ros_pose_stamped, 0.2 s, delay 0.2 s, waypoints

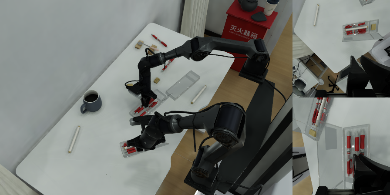R 394 45 24, -23 35 -91, 92 -21 -31, 10. L 234 338 218, 25 3 -97, -70 -68 -21, 23. Camera -26 742 1232, 30 -50 -82, -86 -51 0
right_pose: {position: {x: 0.3938, y: 0.0446, z: 0.0240}, orientation: {x: -0.779, y: -0.589, z: -0.017, w: 0.214}}
right_gripper: {position: 0.0102}
left_pose: {position: {x: 0.2338, y: 0.3378, z: 0.2176}, orientation: {x: -0.911, y: 0.392, z: -0.112, w: 0.066}}
left_gripper: {position: 0.0234}

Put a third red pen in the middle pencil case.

right_pose: {position: {x: 0.3925, y: 0.0501, z: 0.0199}, orientation: {x: -0.777, y: -0.589, z: -0.028, w: 0.219}}
right_gripper: {position: 0.0000}
left_pose: {position: {x: 0.2341, y: 0.3382, z: 0.2173}, orientation: {x: -0.911, y: 0.392, z: -0.112, w: 0.065}}
left_gripper: {position: 0.0239}
